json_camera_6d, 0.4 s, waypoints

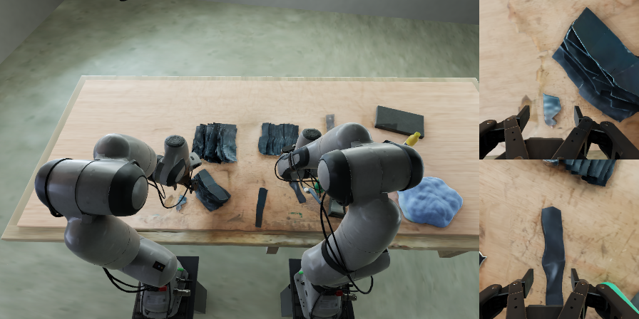R 265 95 1268, 1 54 84, 95 -27 16, 60. L -256 139 1225, -8 58 81, 98 21 -5, 72. Camera 1178, -1 -53 -85
{"right": {"position": [0.265, 0.095, 1.268], "rotation": [-0.319, -0.798, 0.511, 0.948, -0.275, 0.163], "gripper": 0.060}, "left": {"position": [-0.256, 0.139, 1.225], "rotation": [0.203, -0.783, 0.588, 0.976, 0.212, -0.054], "gripper": 0.072}}

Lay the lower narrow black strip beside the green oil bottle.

{"right": {"position": [0.265, 0.095, 1.268], "rotation": [-0.320, -0.798, 0.510, 0.947, -0.275, 0.164], "gripper": 0.060}, "left": {"position": [-0.249, 0.134, 1.214], "rotation": [0.264, -0.789, 0.555, 0.960, 0.273, -0.068], "gripper": 0.072}}
